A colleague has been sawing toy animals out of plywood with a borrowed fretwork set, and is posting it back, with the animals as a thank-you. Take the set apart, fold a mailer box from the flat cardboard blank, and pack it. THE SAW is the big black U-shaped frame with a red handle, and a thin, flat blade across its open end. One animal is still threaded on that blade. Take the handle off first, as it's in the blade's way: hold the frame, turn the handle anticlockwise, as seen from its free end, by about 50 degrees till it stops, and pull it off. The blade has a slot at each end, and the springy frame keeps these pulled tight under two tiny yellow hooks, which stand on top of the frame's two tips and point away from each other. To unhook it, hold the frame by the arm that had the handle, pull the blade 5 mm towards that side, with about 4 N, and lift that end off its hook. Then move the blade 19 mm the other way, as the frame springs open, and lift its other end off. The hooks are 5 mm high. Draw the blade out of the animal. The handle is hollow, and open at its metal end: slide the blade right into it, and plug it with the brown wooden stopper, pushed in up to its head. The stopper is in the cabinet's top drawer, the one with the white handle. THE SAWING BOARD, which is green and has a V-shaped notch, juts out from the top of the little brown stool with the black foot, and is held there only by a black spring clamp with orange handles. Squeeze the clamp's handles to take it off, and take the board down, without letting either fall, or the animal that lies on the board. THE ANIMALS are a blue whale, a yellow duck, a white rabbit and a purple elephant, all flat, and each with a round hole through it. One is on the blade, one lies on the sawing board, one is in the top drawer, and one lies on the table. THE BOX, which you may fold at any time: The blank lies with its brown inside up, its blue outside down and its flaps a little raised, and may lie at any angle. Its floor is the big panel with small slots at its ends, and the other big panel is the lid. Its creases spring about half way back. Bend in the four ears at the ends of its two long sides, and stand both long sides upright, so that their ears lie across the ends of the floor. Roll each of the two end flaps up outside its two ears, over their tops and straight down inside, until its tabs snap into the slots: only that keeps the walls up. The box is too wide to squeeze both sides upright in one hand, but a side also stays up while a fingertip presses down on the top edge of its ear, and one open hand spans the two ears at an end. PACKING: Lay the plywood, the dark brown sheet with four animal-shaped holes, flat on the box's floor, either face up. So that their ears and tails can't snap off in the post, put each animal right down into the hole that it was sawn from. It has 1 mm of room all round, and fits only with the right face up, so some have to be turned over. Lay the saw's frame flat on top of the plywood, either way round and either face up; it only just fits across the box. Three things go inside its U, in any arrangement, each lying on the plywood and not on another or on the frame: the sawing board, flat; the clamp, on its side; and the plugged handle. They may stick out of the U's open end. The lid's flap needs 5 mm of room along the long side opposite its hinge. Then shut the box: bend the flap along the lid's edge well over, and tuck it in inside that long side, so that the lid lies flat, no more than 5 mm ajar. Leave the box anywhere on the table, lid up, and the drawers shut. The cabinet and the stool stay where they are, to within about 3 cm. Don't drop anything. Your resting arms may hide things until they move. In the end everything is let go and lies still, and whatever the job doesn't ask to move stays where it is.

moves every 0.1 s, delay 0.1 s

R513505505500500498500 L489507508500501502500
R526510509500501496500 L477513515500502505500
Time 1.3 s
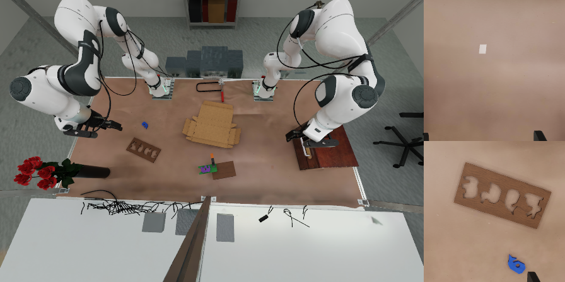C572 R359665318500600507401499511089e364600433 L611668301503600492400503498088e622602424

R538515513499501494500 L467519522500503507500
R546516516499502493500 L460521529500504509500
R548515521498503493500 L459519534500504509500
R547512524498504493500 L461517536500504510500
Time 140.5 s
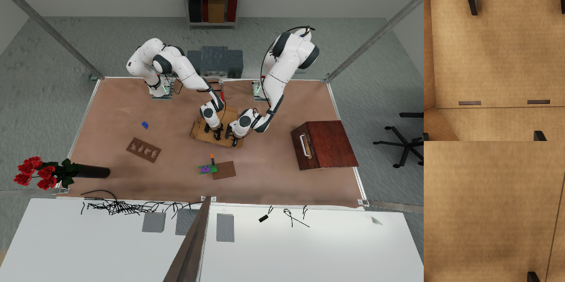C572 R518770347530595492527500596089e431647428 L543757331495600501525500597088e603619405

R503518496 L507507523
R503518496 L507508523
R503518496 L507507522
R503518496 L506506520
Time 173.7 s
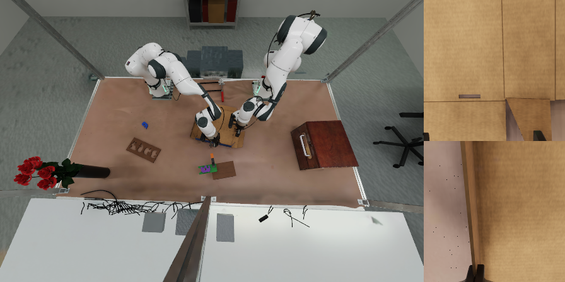C572 R512759324532594491527500596004e426649418 L551753350495600495525506597071e607608419

R499539509 L513485513500499503460
R499539509 L517493516499499503460
R499539509 L517496516499499503460
R499539509 L515496515498498504463
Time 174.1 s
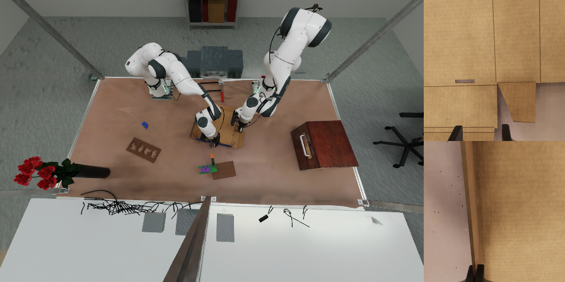C572 R512759324532594491527500596004e426649418 L555750353495600494526507596029e610604424

R499539509 L514495514498498504477
R499539509 L514494513498499504492
R499539509 L514494513498499504500
R499539509 L510502511498499504500
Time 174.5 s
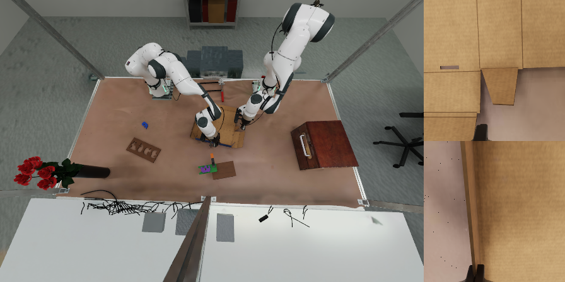C572 R512759324532594491527500596004e426649418 L561749357494599492525510596000e612602428

R499539509 L506510509498498504500
R499539509 L501520507499498503500
R499539509 L499527505499499503500
R499539509 L497533502
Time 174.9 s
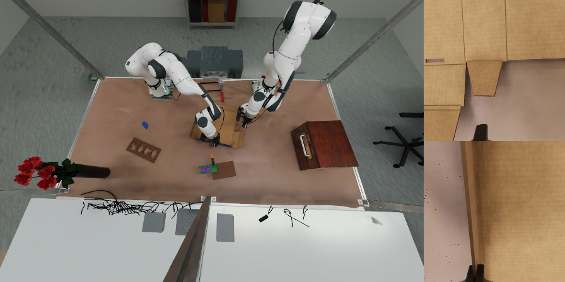C572 R512759324532594491527500596004e426649418 L564751361492599490526511596000e613601429

R499539509 L494537501500497502500
R499539509 L484531502501497502500
R499539509 L476523502501497502500
R499539509 L469510500500497502500
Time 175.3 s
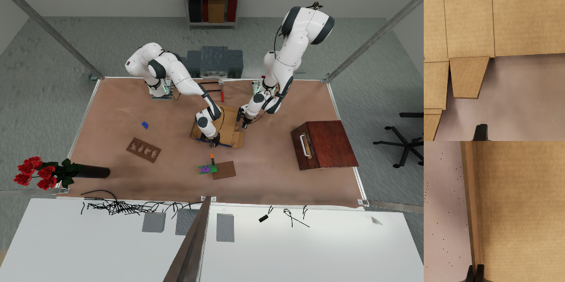C572 R512759324532594491527500596004e426649418 L564760364492599491526511596000e611604425

R499539509 L465499496499497502500
R499539509 L464495494499497501500
R499539509 L465494495
R499539509 L465497498
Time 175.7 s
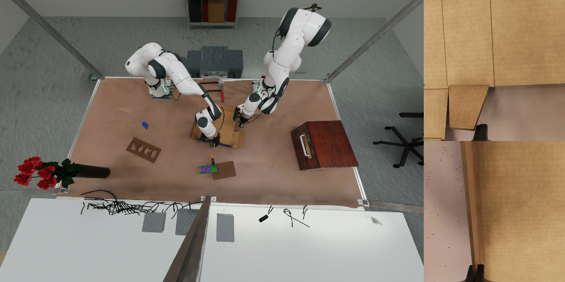C572 R512759324532594491527500596004e426649418 L558759364491599490526512596000e608604424

R499539509 L463499500
R499539509 L462503502
R499539509 L462506503
R499539509 L464513503
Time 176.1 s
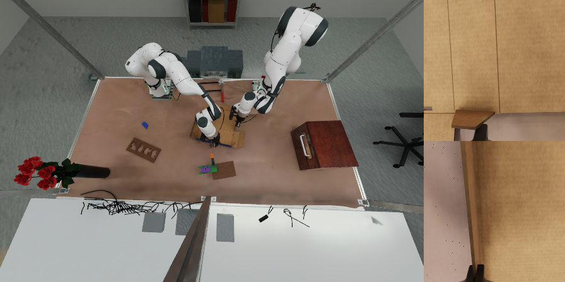C572 R512759324532594491527500596004e426649418 L550757366491599490526512596000e606605425

R499539509 L466520502
R499539509 L473520499
R499539509 L481518496
R499539509 L487501490
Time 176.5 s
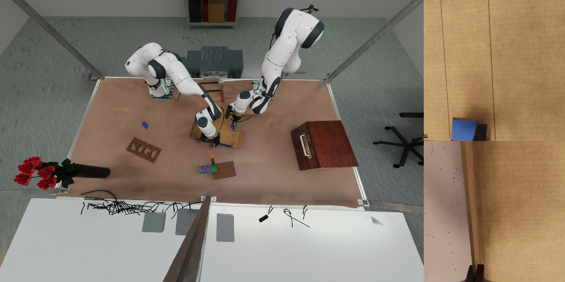C572 R512759324532594491527500596004e426649418 L543759369491599490526512596000e603606424

R499539509 L491484487
R499539509 L493470485
R499539509 L494460485
R499539509 L498460487501498501540
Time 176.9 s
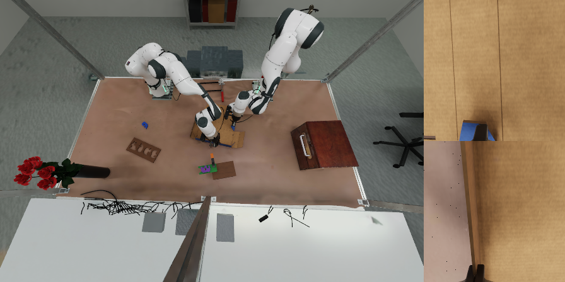C572 R512759324532594491527500596004e426649418 L542754366492599490525512596000e604605426

R499539509 L502465489502499501540
R499539509 L508478491503499500540
R499539509 L512490492505499500540
R499539509 L514499492506498500540
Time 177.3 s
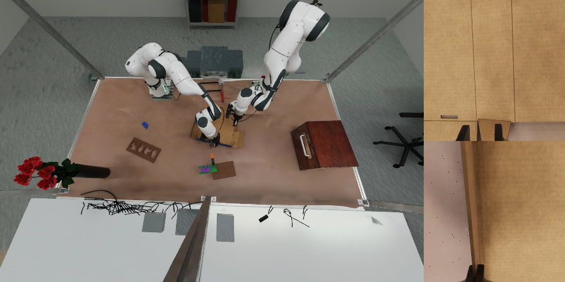C572 R512759324532594491527500596004e426649418 L545745363493599490525511596037e608602431

R499539509 L514503492506498500540
R499539509 L512503492506499500539
R499539509 L508502493506499500526
R499539509 L504501493505499501514
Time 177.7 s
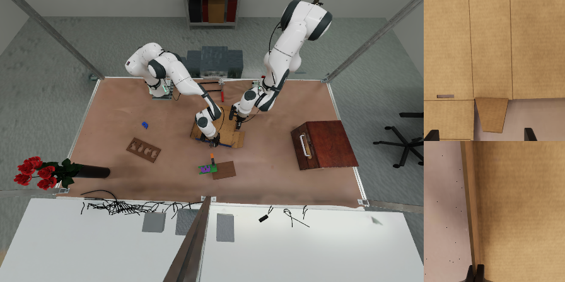C572 R512759324532594491527500596004e426649418 L552746361495600495525506597086e610601431

R499539509 L498500494504499502500
R499539509 L496500494503498502500
R499539509 L497500494504498501500
R499539509 L498500493504498501500
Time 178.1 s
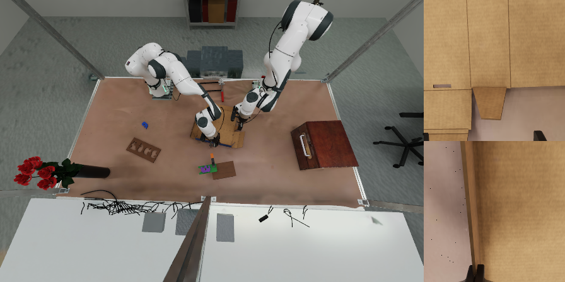C572 R512759324532594491527500596004e426649418 L555747361496600497525504597087e610601430

R499539509 L499500492504499501500
R499539509 L497501492504499502500
R499539509 L495501493503499502500
R499539509 L492501494503499502500
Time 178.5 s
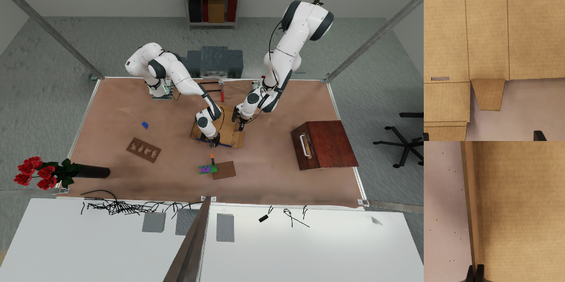C572 R512759324532594491527500596004e426649418 L557746360497600498525502597087e611601430

R499539509 L491501495502498502500
R499539509 L490501495502498502500
R499539509 L490501495502498503500
R499539509 L491502496502499502500
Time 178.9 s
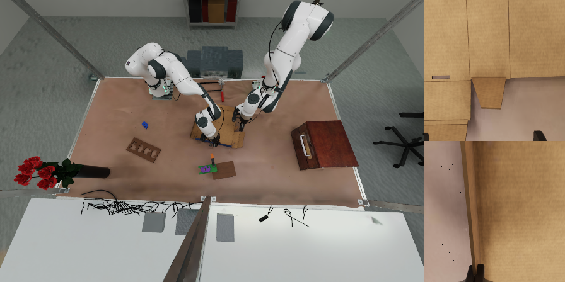C572 R512759324532594491527500596004e426649418 L557746360497600499525502597087e611601430

R499539509 L493503497
R499539509 L496505498
R499539509 L497504499
R499539509 L499503499
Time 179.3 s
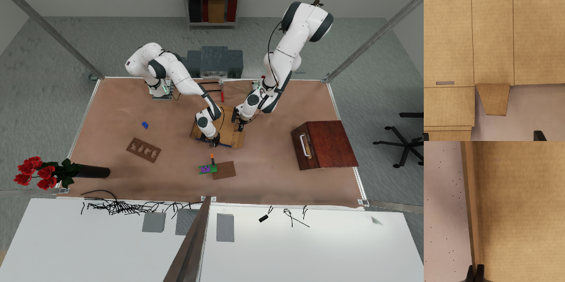C572 R512759324532594491527500596004e426649418 L555747359495600500524501597087e611602428

R499539509
R499539509
R499539509 L501498501
R499539509 L501498501
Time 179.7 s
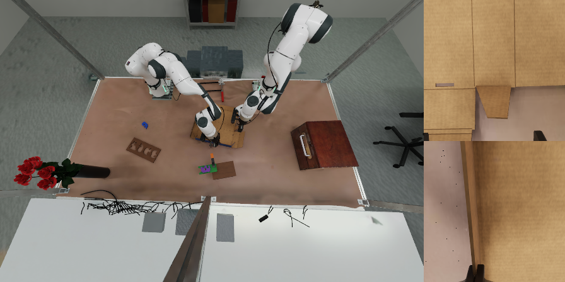C572 R512759324532594491527500596004e426649418 L554747358495600501524500597087e610603427

R499539509 L501498501
R499539509 L501498501
R499539509 L501498501
R499539509 L501498501
R499539509 L501498501
R499539509 L501498501
R499539509 L501498501
R499539509 L501498501
R499539509 L501498501
R499539509 L501499501
R499539509 L502500502
R499539509 L502500502
R499539509 L502501502
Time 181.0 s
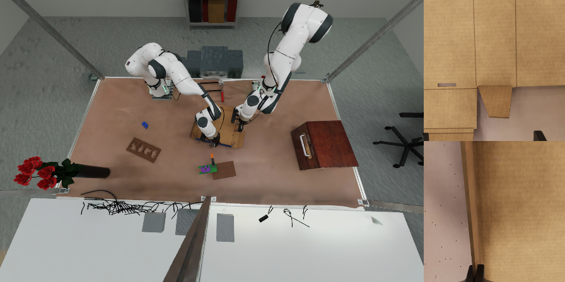C572 R512759324532594491527500596004e426649418 L554747358495600500524501597087e610602428

R499539509
R499539509
R499539509
R499539509
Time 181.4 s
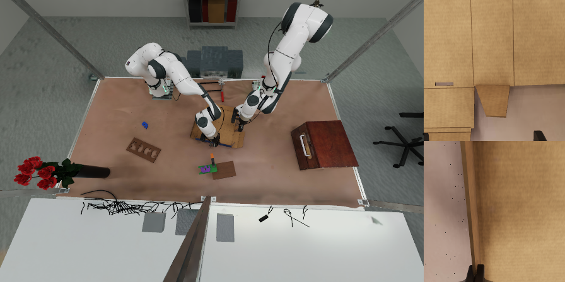C572 R512759324532594491527500596004e426649418 L555747359495600501524501597087e610602428

R499539509
R499539509 L495512500
R499539509 L490524500501500500500
R499539509 L488534500
R499539509 L487541500
R499539509 L489541498
R499539509 L491537495
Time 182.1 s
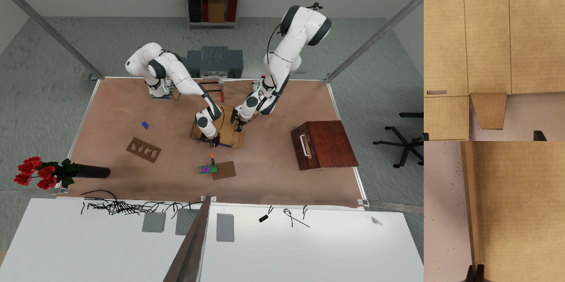C572 R512759324532594491527500596004e426649418 L553754361494600502525500597087e609604424

R499539509 L493528492
R499539509 L494521490
R499539509 L494514490
R499539509 L495511490
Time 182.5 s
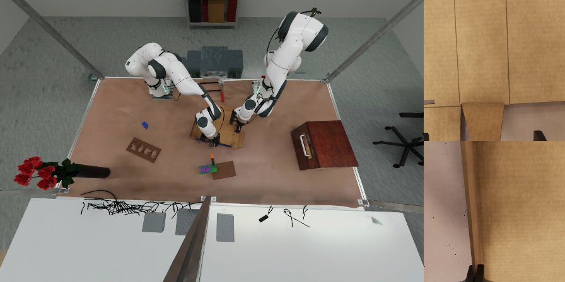C572 R512759324532594491527500596004e426649418 L553759361494600502525499597087e607607420

R499539509 L494509488
R499539509 L494509486
R499539509 L493509484498498499500
R499539509 L493510483498498499500
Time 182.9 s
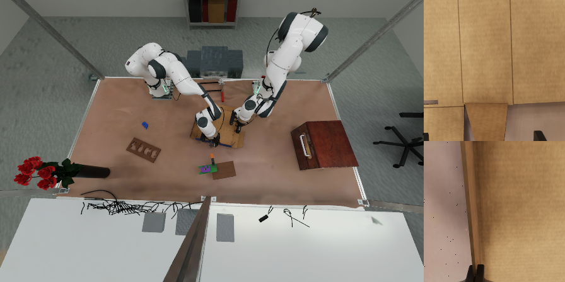C572 R512759324532594491527500596004e426649418 L552758360493600502525500597087e607607419

R499539509 L493511483498498498500
R499539509 L493511483
R499539509 L492510483498499498500
R499539509 L492510484
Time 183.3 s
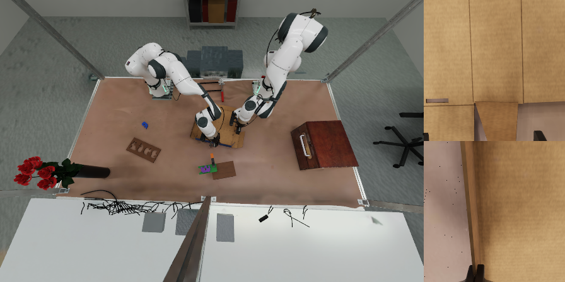C572 R512759324532594491527500596004e426649418 L552758358493600500525501597087e607608419

R499539509 L493509484498499499500
R499539509 L493509484498498499500
R499539509 L494509483498498499500
R499539509 L494509483498498498500
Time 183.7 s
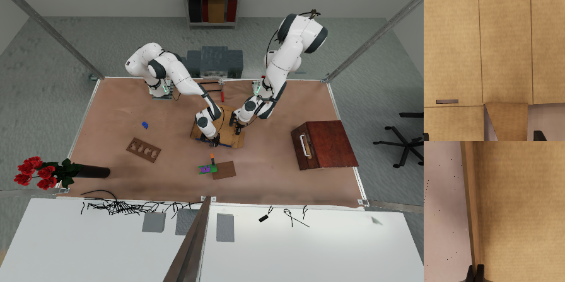C572 R512759324532594491527500596004e426649418 L551757355492600499525503597087e607608418

R499539509 L494510485498499498500
R499539509 L494511488
R499539509 L494511490
R499539509 L495512491
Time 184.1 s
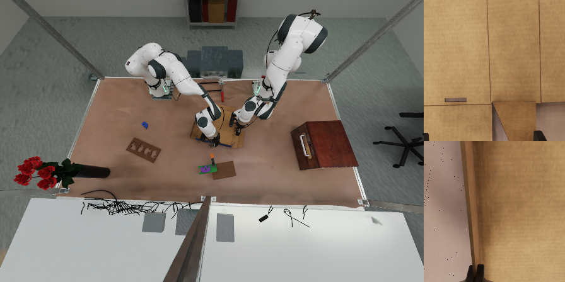C572 R512759324532594491527500596004e426649418 L551757354492600498525504597087e607608418

R499539509 L495511491
R499539509 L495511492
R499539509 L496508494
R499539509 L497505497
